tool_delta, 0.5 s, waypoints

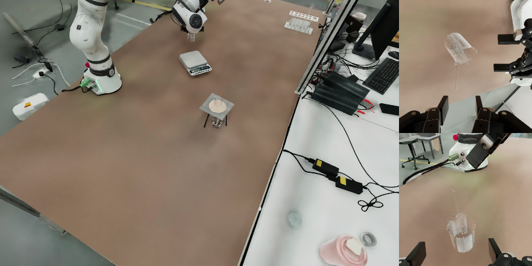R -8 776 1397, -6 59 80, 100 0 7, 88. L 20 706 1517, -68 65 -35, -3 -50 -86, 42. Camera 880, 5 81 58, 100 -6 0

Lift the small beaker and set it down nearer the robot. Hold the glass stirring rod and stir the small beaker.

R503503499500500500500 L499499497500499499500
